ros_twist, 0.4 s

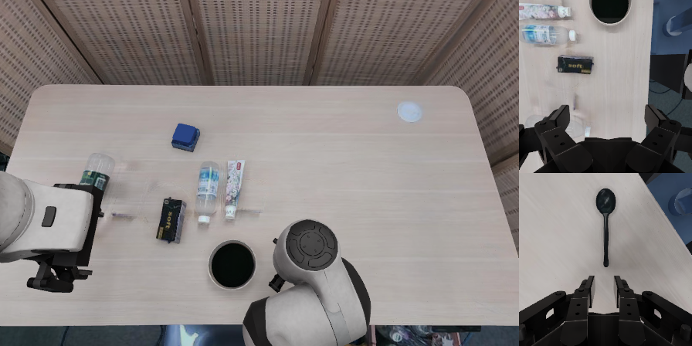R 327 -85 78, -1 0 -100, -80 60 0, 24. L 332 256 320, 1 -1 -100, -100 -3 -1, 85. Camera 266 -16 808, 37 1 -93, 4 -100 0

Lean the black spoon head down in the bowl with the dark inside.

right_twist: {linear: {x: -0.030, y: -0.034, z: -0.085}, angular: {x: 0.01, y: -0.02, z: 0.02}}
right_gripper: {position: 0.024}
left_twist: {linear: {x: 0.000, y: 0.000, z: 0.000}, angular: {x: 0.00, y: 0.00, z: 0.00}}
left_gripper: {position: 0.085}
